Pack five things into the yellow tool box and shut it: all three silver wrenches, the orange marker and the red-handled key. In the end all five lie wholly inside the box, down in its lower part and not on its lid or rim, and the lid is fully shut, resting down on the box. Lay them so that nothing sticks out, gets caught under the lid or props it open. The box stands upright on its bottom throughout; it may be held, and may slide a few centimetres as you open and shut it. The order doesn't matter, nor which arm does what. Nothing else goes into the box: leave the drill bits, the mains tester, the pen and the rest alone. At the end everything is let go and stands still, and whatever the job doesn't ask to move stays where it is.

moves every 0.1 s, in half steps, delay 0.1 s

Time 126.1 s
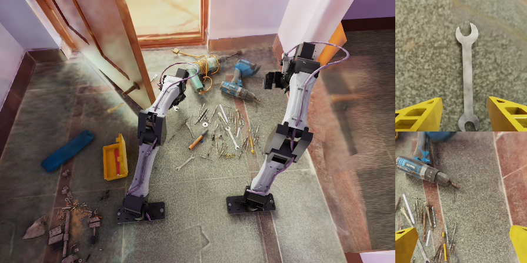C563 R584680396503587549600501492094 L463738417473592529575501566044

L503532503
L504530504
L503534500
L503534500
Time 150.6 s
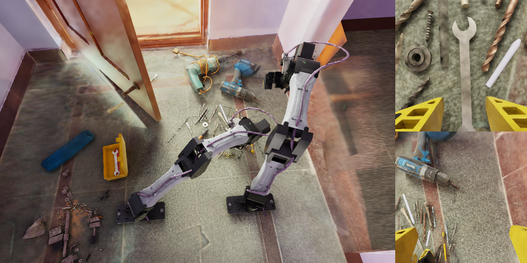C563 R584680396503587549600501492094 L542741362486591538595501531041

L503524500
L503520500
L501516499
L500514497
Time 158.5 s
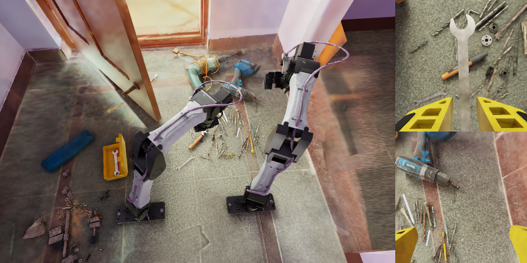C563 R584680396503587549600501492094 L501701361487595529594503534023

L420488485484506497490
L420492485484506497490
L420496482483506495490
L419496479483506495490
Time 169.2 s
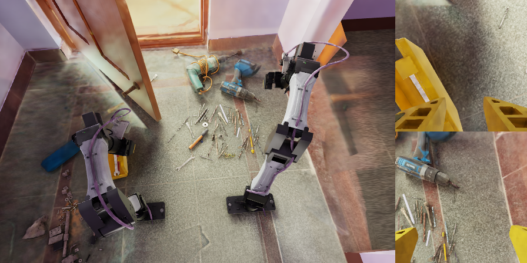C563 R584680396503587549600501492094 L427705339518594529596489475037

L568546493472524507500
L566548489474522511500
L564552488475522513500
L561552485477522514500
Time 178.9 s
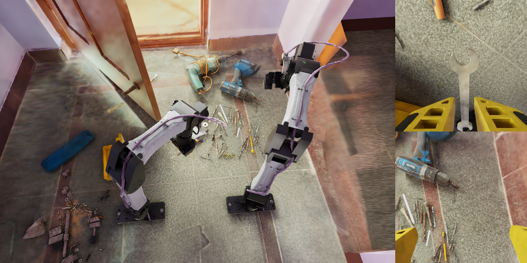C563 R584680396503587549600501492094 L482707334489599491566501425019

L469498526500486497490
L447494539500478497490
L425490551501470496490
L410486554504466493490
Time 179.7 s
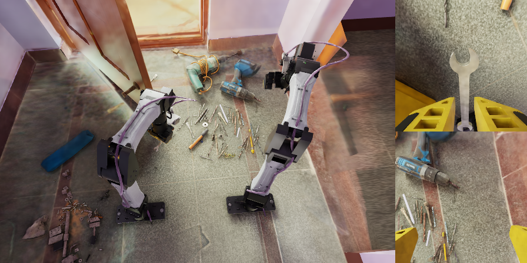C563 R584680396503587549600501492094 L458706348495599489587498450019

L358464516512454489490
L356464500512454489490
L356464487512454492490
L362466474514456494490
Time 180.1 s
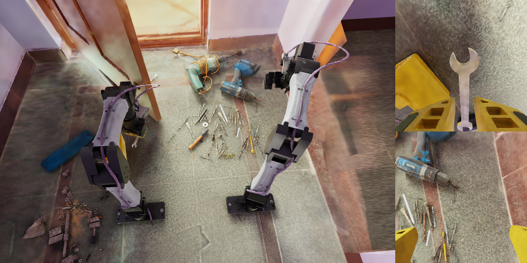C563 R584680396503587549600501492094 L432703351502600494598497478019

L375466464512460495490
L387468456512462495490
L402468453511466497490
L419472452513470498490
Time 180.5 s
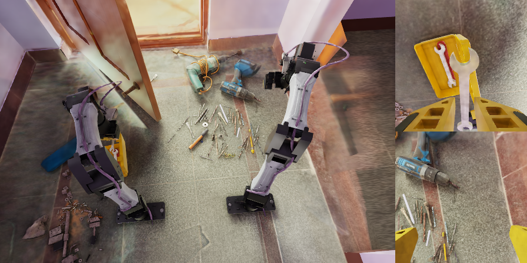C563 R584680396503587549600501492094 L409700346504600499600496505019

L438474456511476499490
L457476464510482498490
L476480476507490498490
L492484488506496500490
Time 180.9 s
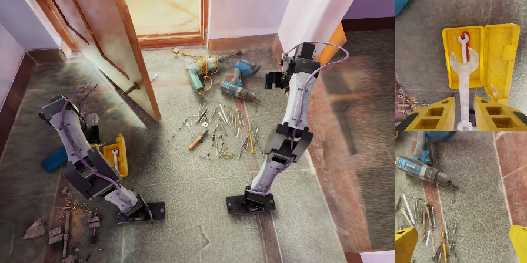C563 R584680396503587549600501492094 L397698339504600503598496520019

L501486496
L504486498
L504486498
L504486498
L504486498
L503488497
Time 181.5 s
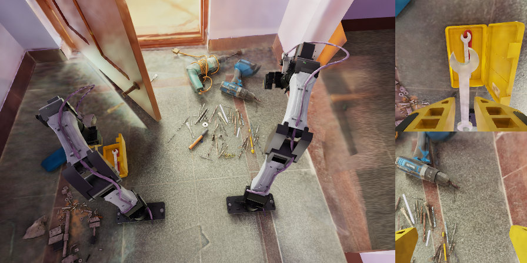C563 R584680396503587549600501492094 L396697338504600504598495520019

L501492499
hold
hold
hold
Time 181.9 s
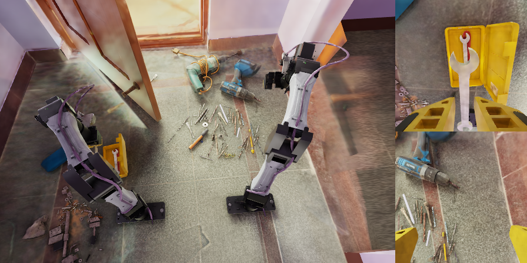C563 R584680396503587549600501492094 L397695338504600505598495520019

hold
L500526500496500496490
L504550498493500493490
L505578497490500491490
L507596495487500491490
L504602501487500491490
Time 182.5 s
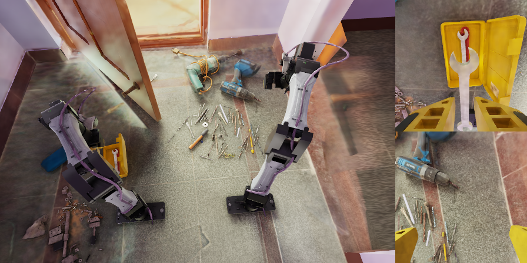C563 R584680396503587549600501492094 L398701336507600502598493521019

L503606505487498491490
L502610507487498491490
L505610507487498491490
L506604505488498492490
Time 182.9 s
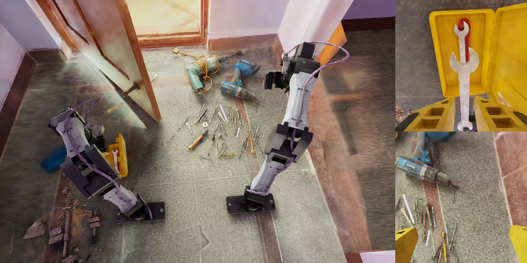C563 R584680396503587549600501492094 L399715335512599496597489521019

L506594505488498492490
L507580504490498494490
L506556502493498496490
L508538499494500498490
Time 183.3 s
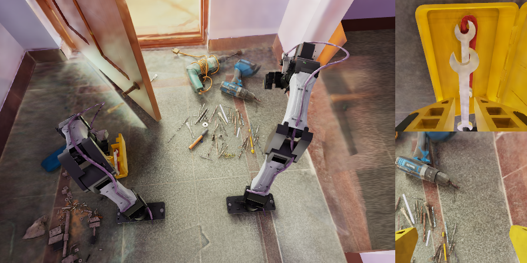C563 R584680396503587549600501492094 L398726336515599492597487523019

L513536498494500498490
L518546497493500496490
L518542495493500496490
L520544496491500495490
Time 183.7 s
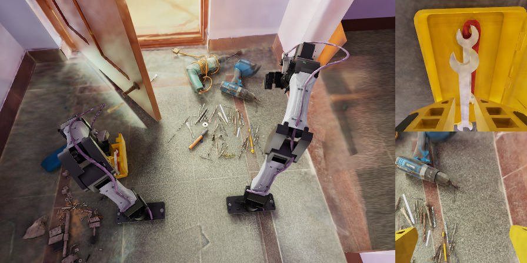C563 R584680396503587549600501492094 L398729337514599493597488523019

L518544497493498496490
L520546496491498495490
L519542493491498495490
L519538493493500496490
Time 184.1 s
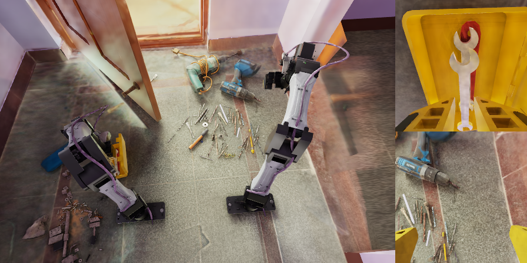C563 R584680396503587549600501492094 L399732337514599493597488523019

L519538493493500496490
L519540493493500496490
L519540493493500496490
L518536492491500495490
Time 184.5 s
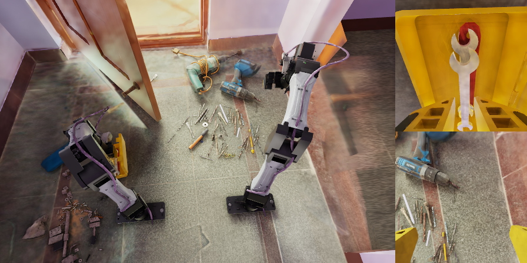C563 R584680396503587549600501492094 L400734337514599493597488523019

L518532492491500495490
L518528492491500495490
L516526491491500495490
L516526491491500495490
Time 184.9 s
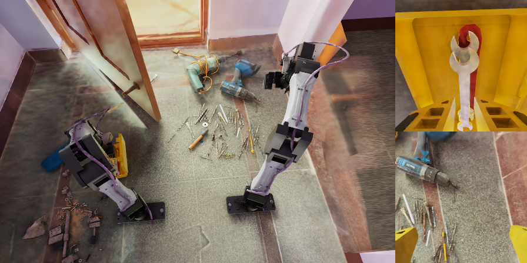C563 R584680396503587549600501492094 L400735338514599493597488523019

L518526489491500495490
L514522491493500496490
L508512494
hold
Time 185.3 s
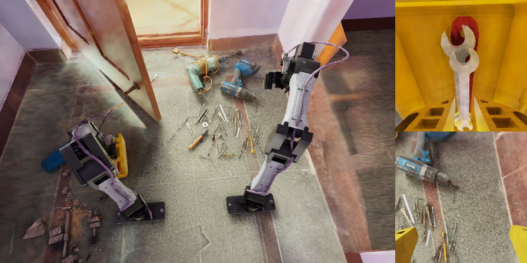C563 R584680396503587549600501492094 L402738336516598490597487523019

hold
hold
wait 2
L501500499499500499514
L501500499499500499508
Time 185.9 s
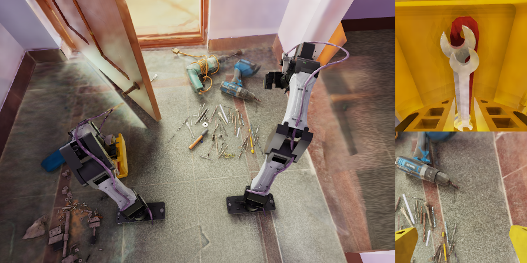C563 R584680396503587549600501492094 L402738336516598490596487523019

L500500500499500499506
L500498500
hold
hold
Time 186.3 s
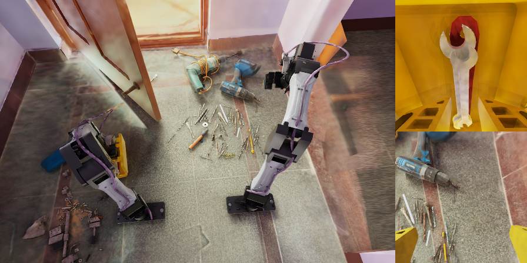C563 R584680396503587549600501492094 L402738336516598490596487523026

hold
L493478499
L486460498
L482438500
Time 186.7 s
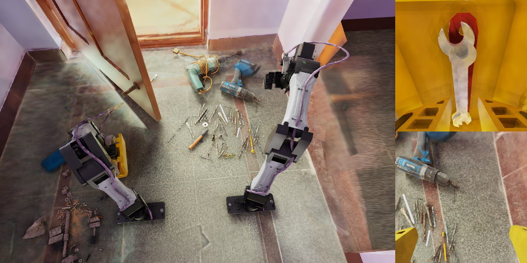C563 R584680396503587549600501492094 L402737336516598489596487523026

L481422497
L488410487506502505500
L496400475510506509500
L509394468515512513500
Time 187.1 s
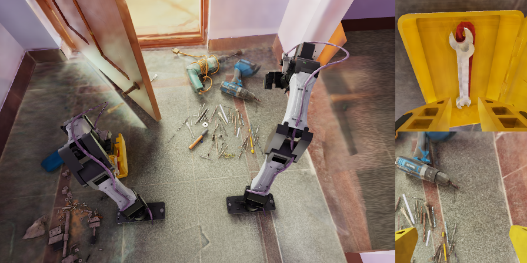C563 R584680396503587549600501492094 L400728337516598490596487523026

L517394472518516516500
L530406484518524519500
L545418494515530519500
L559434512514534518500
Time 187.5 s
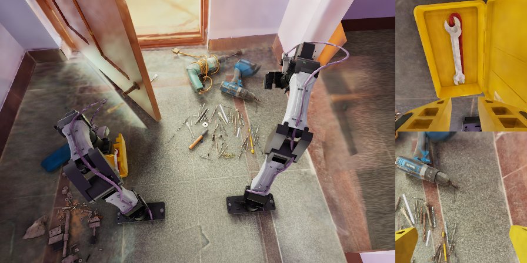C563 R584680396503587549600501492094 L404714334509600497599491515026

L565446523514534515500
L564460533511532512509
L563468537510528509509
L563474543510524509506
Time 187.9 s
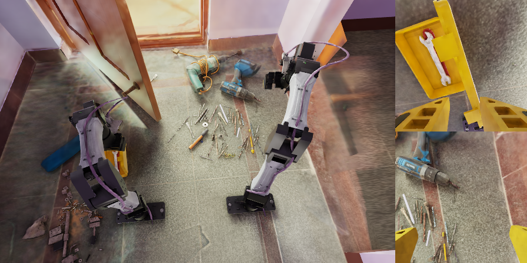C563 R584680396503587549600501492094 L416707338505600500600495493032

L563482543509522508500
L565488544507520507500
L565496547506518505500
L565502547506516505500
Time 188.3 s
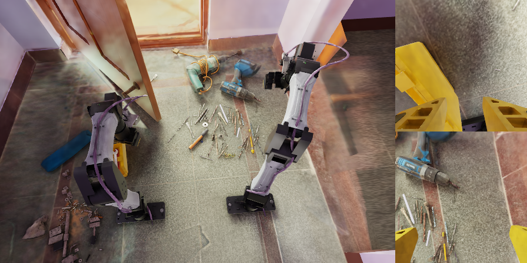C563 R584680396503587549600501492094 L429705344504600501597497477035

L567504548506516505500
L567504551507516504500
L568506553510514504500
L570508551510514504500
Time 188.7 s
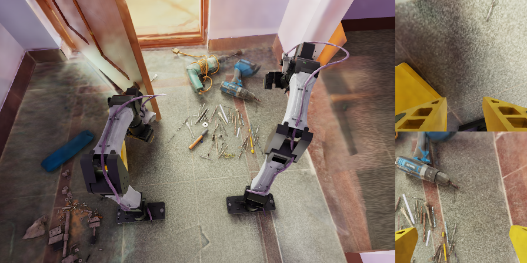C563 R584680396503587549600501492094 L442707350503600498594496465035

L572510548510514504500
L572512548509512502500
L574514547509512502500
L575516545509512502500
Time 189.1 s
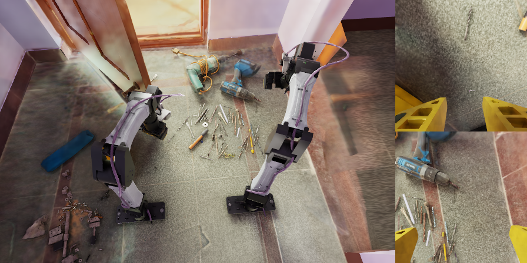C563 R584680396503587549600501492094 L455710354502600497589497455035

L578518542509512502500
L576520541510510501500
L577522539510510501500
L577524539510510501500
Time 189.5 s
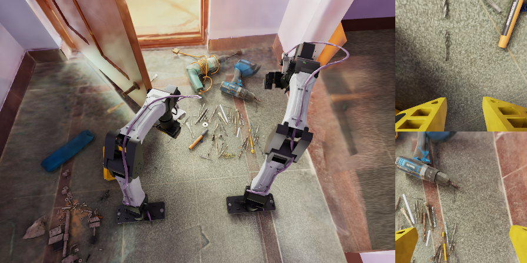C563 R584680396503587549600501492094 L469715358501600496585497447035

L577526539510510501500
L577530539510510501500
L576532538510508501500
L576534538510508501500
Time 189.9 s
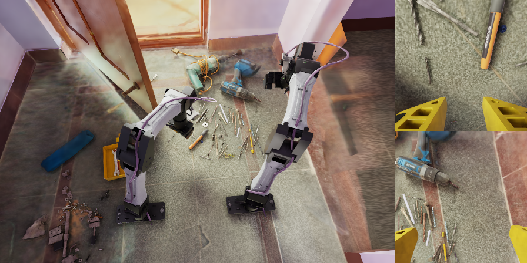C563 R584680396503587549600501492094 L482720361500600495580497441035

L577536539510508501500
L550524534510506498500
L543524533510504498500
L539522532510504498500
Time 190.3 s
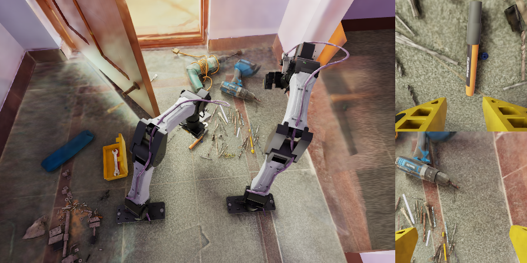C563 R584680396503587549600501492094 L493726363499600496577498436035

L543524536510504498500
L533518529508502499500
L528516525508502499500
L523512526508502499500
